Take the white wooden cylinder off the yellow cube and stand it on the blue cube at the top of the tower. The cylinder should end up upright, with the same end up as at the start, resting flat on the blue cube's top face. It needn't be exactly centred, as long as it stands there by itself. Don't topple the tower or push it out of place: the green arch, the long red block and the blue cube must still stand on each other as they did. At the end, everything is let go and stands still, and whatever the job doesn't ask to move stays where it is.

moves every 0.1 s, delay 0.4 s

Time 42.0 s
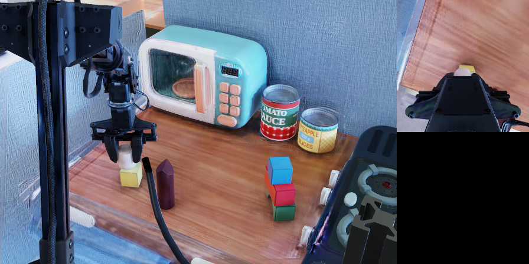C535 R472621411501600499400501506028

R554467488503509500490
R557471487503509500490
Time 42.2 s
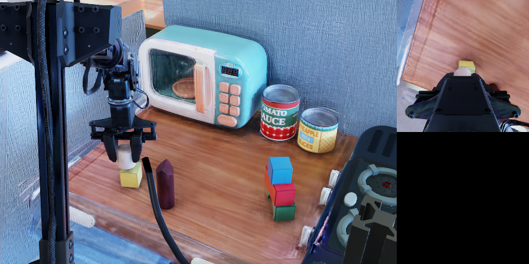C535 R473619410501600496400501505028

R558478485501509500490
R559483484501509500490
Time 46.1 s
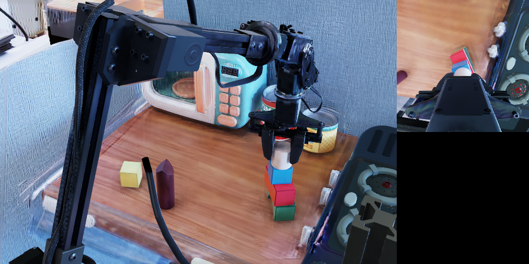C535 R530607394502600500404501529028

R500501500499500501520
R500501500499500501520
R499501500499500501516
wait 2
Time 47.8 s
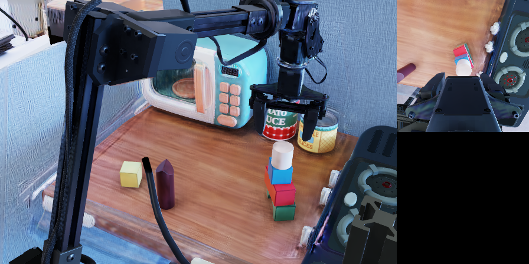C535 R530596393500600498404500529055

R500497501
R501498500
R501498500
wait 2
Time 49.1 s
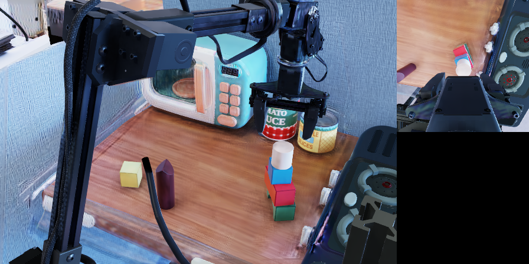C535 R530595393500600499404501529055

hold
hold
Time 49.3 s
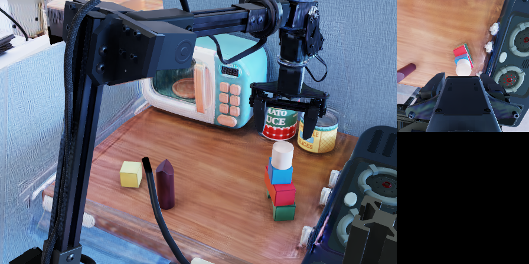C535 R530595393500600499404501529055

hold
hold
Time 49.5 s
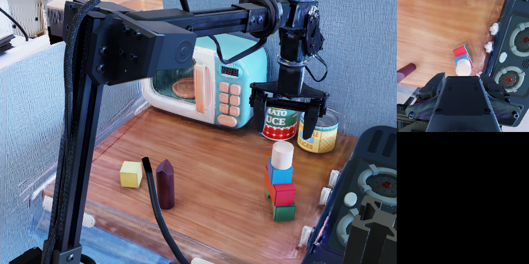C535 R530595393500600499404501529055

done
